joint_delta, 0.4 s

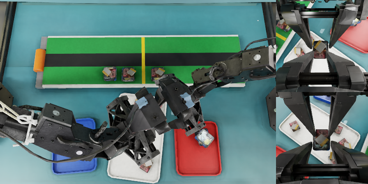R joints -9 5 42 85 27 -113, -29 -49 88, -35 64 -68, 87 49 1, 36. L joints -16 17 15 46 39 -78, -41 -25 104, 32 -54 -78, -86 -50 -1, 25. Camera -133 0 685, 28 0 -96, 0 -100 0

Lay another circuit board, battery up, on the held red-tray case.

R500500500500500500464 L504503496503495496475
